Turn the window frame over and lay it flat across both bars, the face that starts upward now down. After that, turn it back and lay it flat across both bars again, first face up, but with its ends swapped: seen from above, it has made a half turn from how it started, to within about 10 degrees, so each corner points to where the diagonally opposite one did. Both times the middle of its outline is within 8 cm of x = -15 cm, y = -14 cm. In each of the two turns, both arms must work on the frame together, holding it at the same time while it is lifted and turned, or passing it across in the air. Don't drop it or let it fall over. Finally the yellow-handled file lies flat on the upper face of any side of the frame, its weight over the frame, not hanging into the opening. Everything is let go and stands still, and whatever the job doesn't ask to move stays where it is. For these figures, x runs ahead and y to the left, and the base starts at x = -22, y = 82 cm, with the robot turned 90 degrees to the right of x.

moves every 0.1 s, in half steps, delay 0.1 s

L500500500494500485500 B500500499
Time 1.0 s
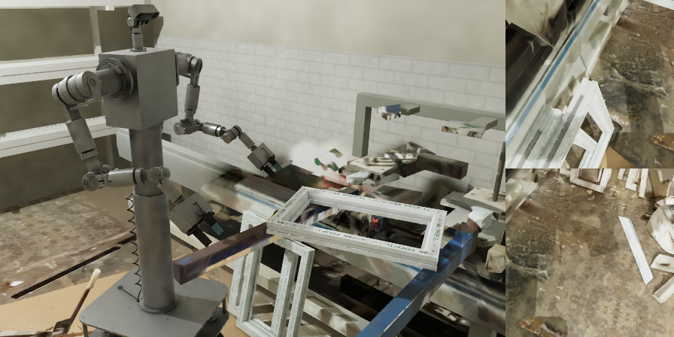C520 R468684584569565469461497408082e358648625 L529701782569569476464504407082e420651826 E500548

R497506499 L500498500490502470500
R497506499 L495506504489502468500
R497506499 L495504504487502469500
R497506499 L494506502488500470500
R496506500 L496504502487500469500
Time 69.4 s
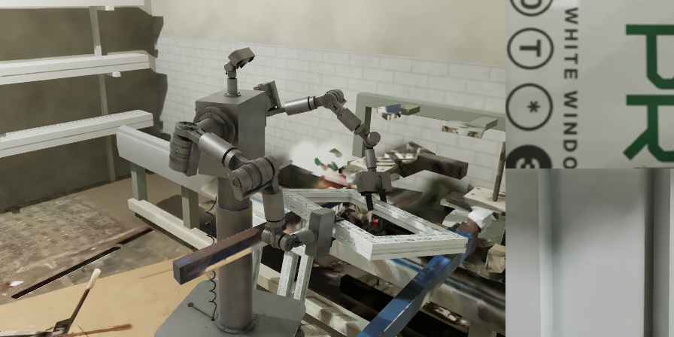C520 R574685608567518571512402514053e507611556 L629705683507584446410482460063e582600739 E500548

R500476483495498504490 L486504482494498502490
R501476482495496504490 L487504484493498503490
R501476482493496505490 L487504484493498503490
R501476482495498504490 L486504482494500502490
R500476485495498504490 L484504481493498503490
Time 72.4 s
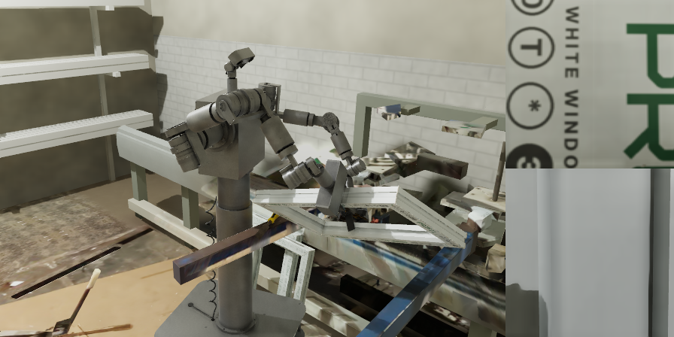C520 R571651588544565562528424559052e497565568 L601715652502554416427443462063e584626747 E500548

R497478503491498504490 L480504482490496502490
R497476503493498503490 L479504480490496502490
R499478503493498503490 L481504480490498502490
R499480503491498506490 L482504482491498504490
R500486504 L489502489
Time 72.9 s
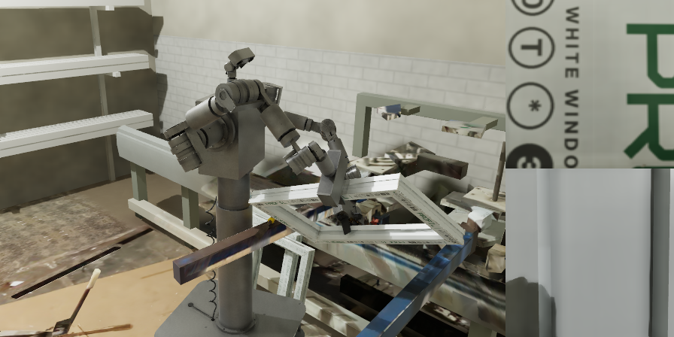C520 R571646589539572558528431566052e496559573 L596717647503545411431437465063e583634749 E500548

R500486506496500502490 L490500491496498500490
R499484507494498500490 L487500488491496499490
R499484507494498502490 L487502488492498501490
R499486507494500502490 L487502490494498500490
R499486509494500502490 L489500489494498500490
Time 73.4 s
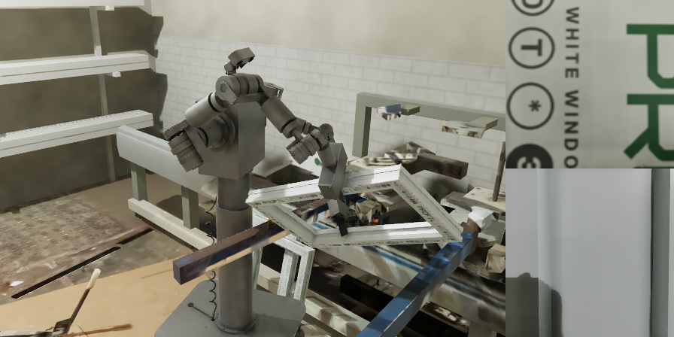C520 R570642590537576554528436572052e496556578 L593717644505540408433434468063e581639749 E500548

R499486509494500502490 L490500491494498500490
R500488504496500502490 L491500493
R500490504498500501490 L493500492496498500490
R500492504496500502490 L494498491e491520506
R500492504 L494500496497500499490
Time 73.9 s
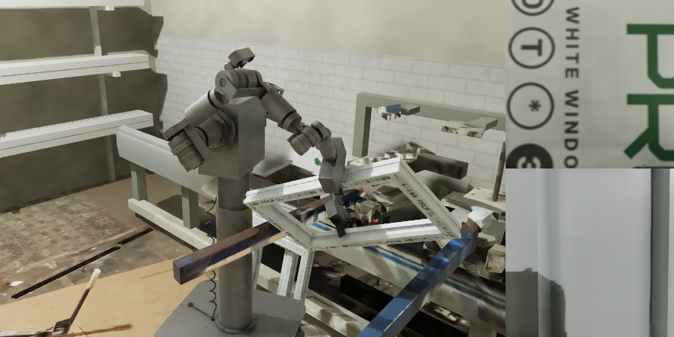C520 R569640591535579551527440575052e495554582 L590717642506535407434431470063e579644750 E500548

R502494506498500501490 L496500495496498500490
R503494503 L496500495
R502494504499498503490 L494500496497498499490
R502496504 L496500495496498500490
R502496504498500501490 L496500495
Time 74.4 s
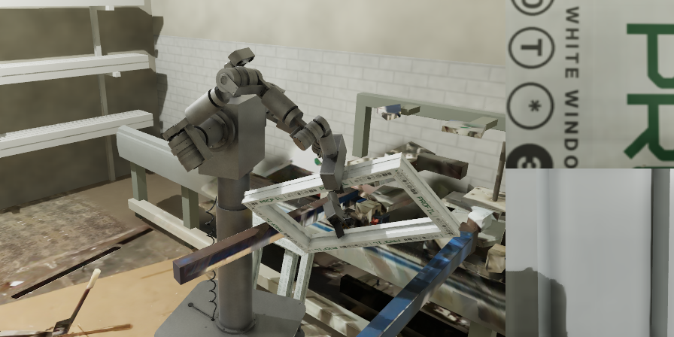C520 R570638592533581549526442578052e495553584 L589718641508533406435430470063e577647751 E500548

R502496504 L496498495497498499490
R503494503 L497498497
R502496504500500500490 L497500497
R502496504 L498500496497498499490
R503496501498500501490 L497500497
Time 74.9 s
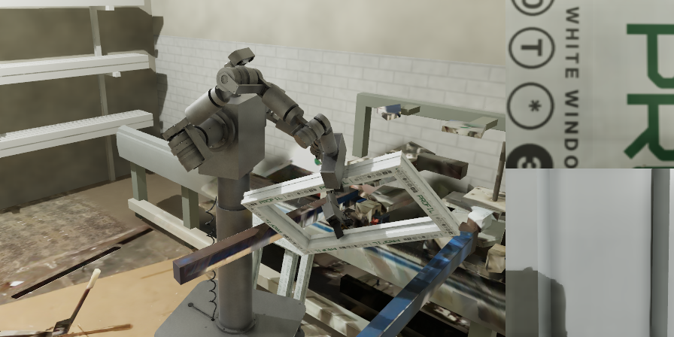C520 R570638592532582548525444579052e495553585 L588718640509531405436429471063e576649751 E500548

R502496504 L497500497
R502494504 L496498495497498499490
R503494503500500500490 L496498495
R503496503499500503490 L497500497
R502496504 L497500497497498499490
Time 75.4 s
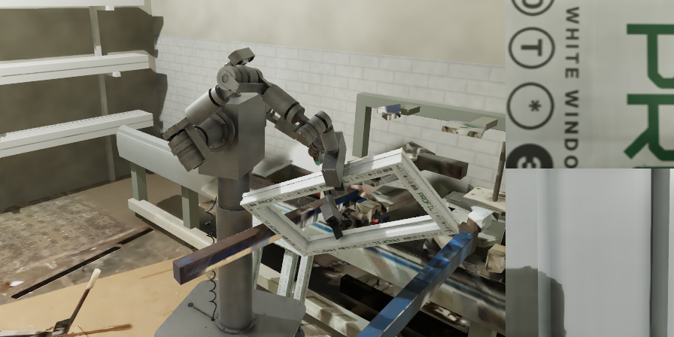C520 R570637593531583547523445580052e496553586 L587718639511529405437428471063e575651752 E500548

hold
hold
hold
hold
hold
L502498499499500498519
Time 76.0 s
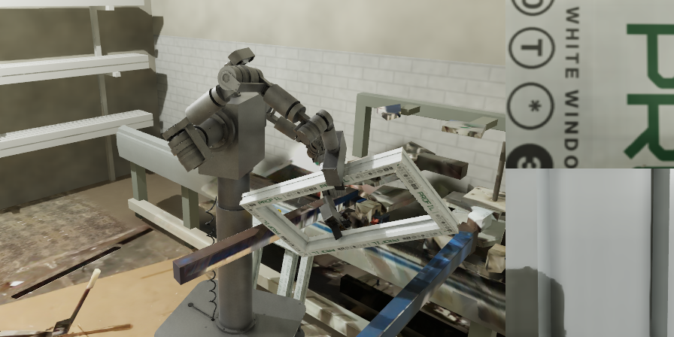C520 R570637593530583547523446581052e496553586 L587719639511528405437428471063e574652752 E500548

L502498499499500498519
L501498497500500500513
hold
hold
hold
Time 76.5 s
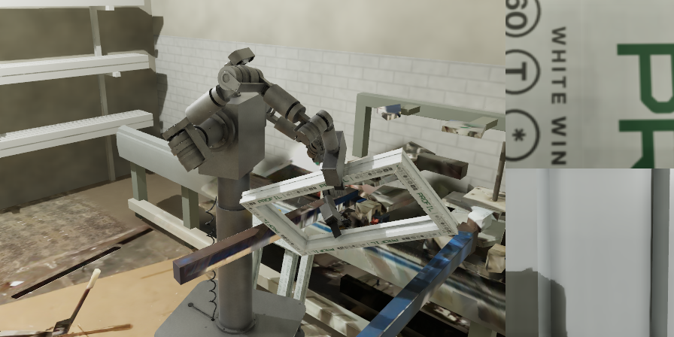C520 R570637593530583547524446580052e496553586 L587717639512528405436429472081e574652752 E500548

L499496513
L496494523
L498494527
L498492527
L500492526
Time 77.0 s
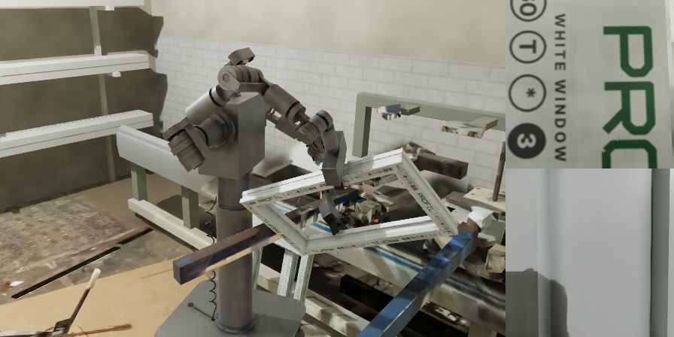C520 R570637593530583547525446580052e496553586 L586716643511528405436429472081e577652757 E500548

L499494520
L499496520
L499494524
L498492527
L498492527
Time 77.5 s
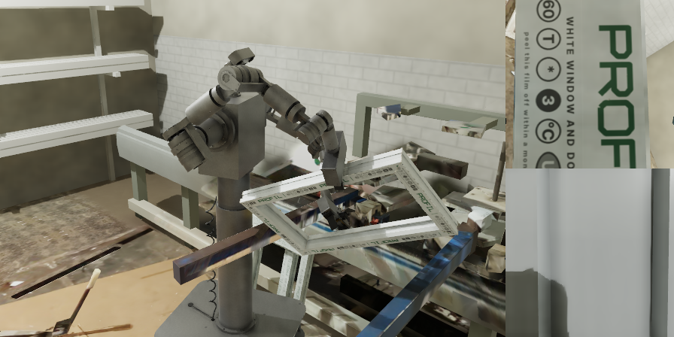C520 R570637593530583547525446580052e496553586 L585714649511528405436429472081e579651765 E500548

L498494527
L497496519
R496492502491490499490e505498522 L501496513
R490486502483482500490e505496533 L501496513
R487482505478474498490 L500496515500498504500
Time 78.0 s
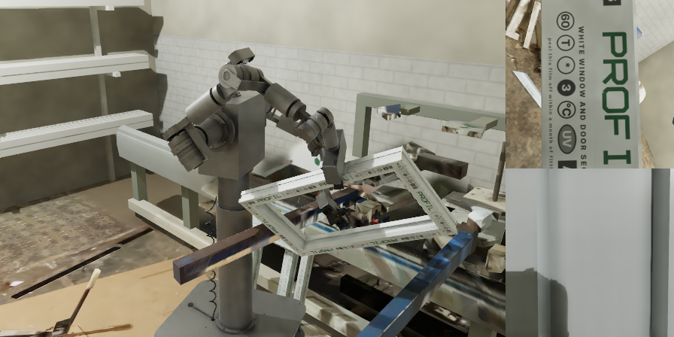C520 R569635594528585545522449583052e496553589 L585712655511527405436429472081e581651771 E500548

R487478505478474498490 L500496515499498507500
R493486503487486499490 L499498509
R493488505488484498490 L499496509500498504500
R488482507484478498490 L499494513497496510500
R491488504488480496490 L499498509499498507500
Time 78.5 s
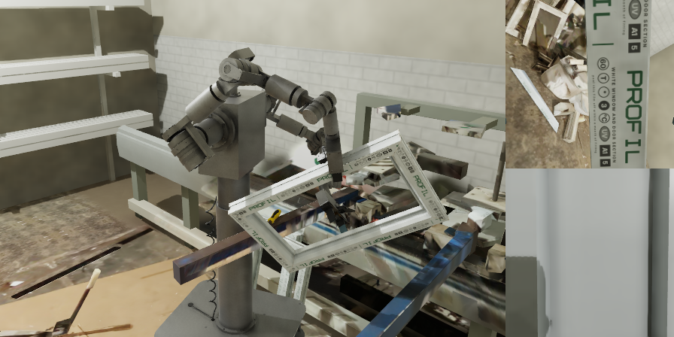C520 R566631595521591536504462593052e495550595 L585711658512527404440425471081e582650775 E500548

R491486504488480496490 L499498509499498509500
R488482507484480498490 L501492513496496512500
R491488506488482496490 L501496508499498507500
R491488504488480496490 L501498508498496512500
R485482506486478497490 L500492511496494517500
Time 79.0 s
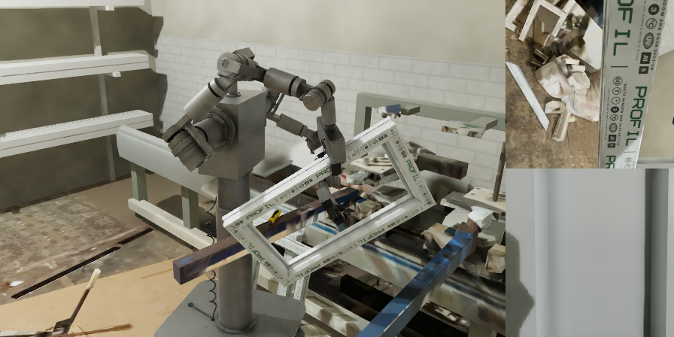C520 R563627597517594528484474595052e493548600 L585710661512526404448419471081e582650778 E500548

R489488505490480497490 L501496508498496512500
R491486506490478496490 L501494508497496514500
R487484505487478495490 L500490511495494519500
R491488504491480495490 L500496506498496512500
R489488505491476495490 L502494506497496514500
